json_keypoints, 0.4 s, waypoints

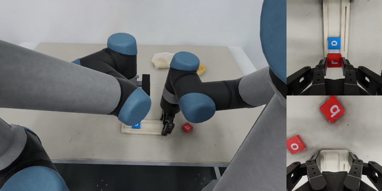R 319 -35 18, 0 12 -99, -100 1 1, 58. L 325 104 63, -1 1 -100, -100 0 1, 29. Camera -116 41 593, 72 1 -70, 2 -100 1
{"right": {"points": [319.6, -48.7, 137.6, 357.9, -35.2, 18.2, 280.2, -34.6, 18.6]}, "left": {"points": [325.9, 103.5, 183.4, 300.3, 104.4, 63.6, 349.2, 104.5, 63.1]}}

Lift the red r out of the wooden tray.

{"right": {"points": [319.6, -47.4, 139.6, 363.9, -35.1, 20.0, 274.2, -34.4, 20.5]}, "left": {"points": [334.5, 102.1, 199.3, 317.1, 87.3, 81.0, 335.7, 95.2, 79.0]}}
